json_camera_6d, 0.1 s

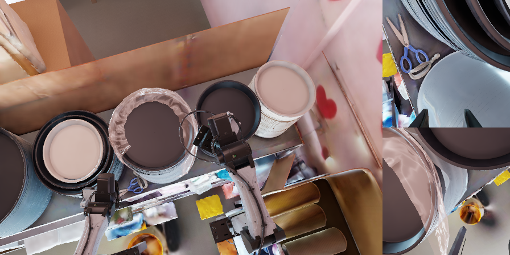R 69 49 1026, -20 -7 98, 87 45 21, 97. L -313 239 1224, -14 -12 98, -9 -99 -13, 27. Camera 1545, 0 -27 -96
{"right": {"position": [0.069, 0.049, 1.026], "rotation": [0.452, -0.892, 0.026, 0.870, 0.447, 0.206], "gripper": 0.097}, "left": {"position": [-0.313, 0.239, 1.224], "rotation": [-0.986, 0.108, -0.126, -0.092, -0.987, -0.132], "gripper": 0.027}}

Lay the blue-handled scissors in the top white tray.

{"right": {"position": [0.069, 0.049, 1.026], "rotation": [0.452, -0.892, 0.026, 0.870, 0.447, 0.207], "gripper": 0.098}, "left": {"position": [-0.302, 0.272, 1.280], "rotation": [-0.972, 0.175, -0.158, -0.176, -0.984, -0.012], "gripper": 0.027}}
